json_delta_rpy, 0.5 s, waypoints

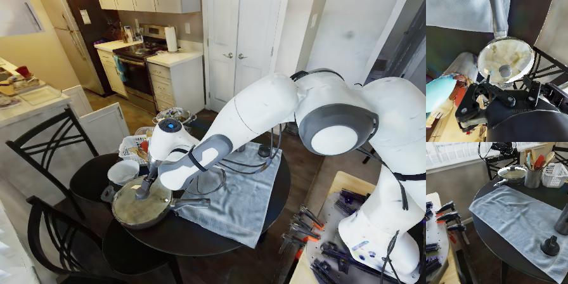R 724 345 200, 36 15 -92, -36 93 1, 88. Camera 196 554 824, 51 -58 -63, -76 -65 -2

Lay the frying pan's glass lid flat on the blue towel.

{"arm": {"position": {"x": 32.8, "y": 33.3, "z": -20.5}, "rotation": {"roll": -0.2, "pitch": -1.1, "yaw": -0.5}}}
